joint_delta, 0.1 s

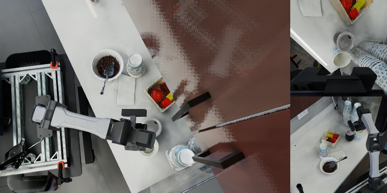R joints -21 123 126 -79 -1 -101, 429 -206 174, 24 -8 -97, 96 -16 25, 30. Camera 444 -199 1246, 3 19 -98, 99 -12 1

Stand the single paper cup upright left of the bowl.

R501532512475492486499
